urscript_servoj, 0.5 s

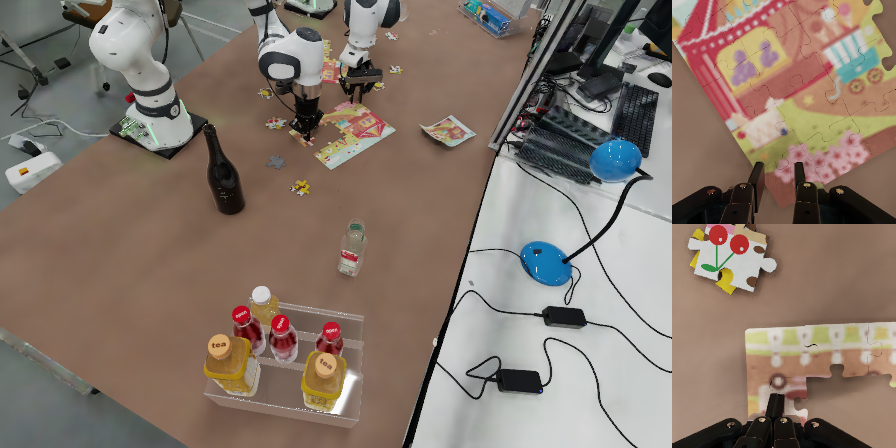R joints 19 16 9 -146 -6 161 -123, 392 -314 16, -1 -1 -100, 40 91 -1, 0. L joints -43 54 -14 -76 17 129 -8, 458 -55 28, 2 1 -100, -79 -61 -2, 29. Camera 851 -1140 873, -20 53 -82, 90 44 6
servoj([0.3249, 0.2818, 0.1542, -2.5469, -0.0971, 2.8098, -2.1503]) # right
rq_move(255) # right
servoj([-0.7504, 0.9424, -0.2409, -1.3275, 0.2893, 2.2466, -0.1375]) # left
rq_move(173) # left

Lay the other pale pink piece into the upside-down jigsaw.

servoj([0.3881, 0.1892, 0.1853, -2.5273, -0.0449, 2.7078, -1.8891]) # right
rq_move(254) # right
servoj([-0.5584, 0.5304, -0.2828, -1.9925, 0.2650, 2.4915, -0.0679]) # left
rq_move(63) # left
